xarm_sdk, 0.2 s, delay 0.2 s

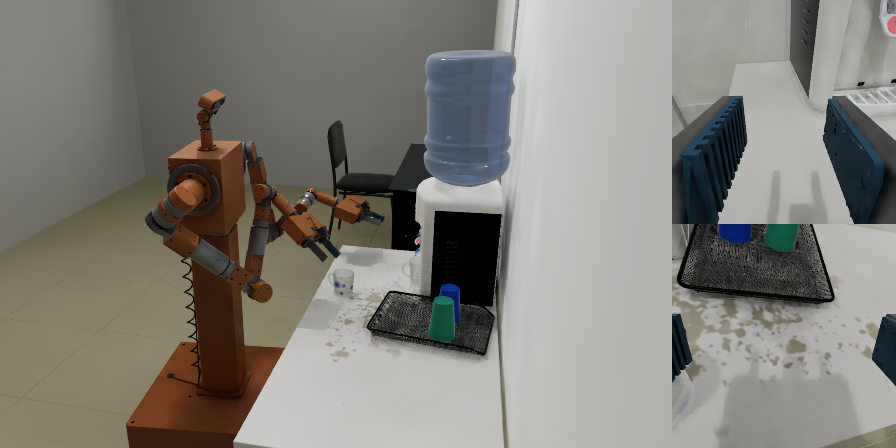R 432 -182 182, 72 -40 -57, -32 -92 24, 88. L 572 243 151, 93 -24 -27, -25 -97 0, 37. Base. Camera 641 -1914 922, -10 93 -34, 99 11 0
right.set_servo_cartesian([432.0, -182.0, 181.8, 156.8, -51.9, -0.4])
right.set_gripper_position(846)
left.set_servo_cartesian([571.6, 243.5, 151.1, 179.6, -74.6, -14.1])
left.set_gripper_position(353)
base.move(0.0, 0.0, 0.0)

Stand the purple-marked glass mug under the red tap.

right.set_servo_cartesian([417.2, -126.5, 139.4, 163.3, -59.0, -8.7])
left.set_servo_cartesian([571.7, 243.5, 151.1, 179.8, -74.5, -14.4])
left.set_gripper_position(342)
base.move(-0.1, -0.1, 0.0)
